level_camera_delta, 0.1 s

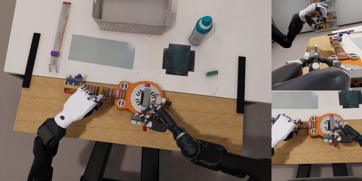R 26 897 89, -99 16 6, 9 19 98, 6, tips -16 99 166, -15 134 175, -33 104 137, -39 104 115, -53 104 115. L -118 851 133, 75 66 7, 56 -68 47, 23, tips 42 109 147, 41 161 145, 50 116 106, 63 116 91, 86 113 82. Camera 1038, 0 98 20, 100 0 0

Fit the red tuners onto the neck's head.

R483482516499498511494i500500500 L520490482511509500505t500501500i500500500l500500500
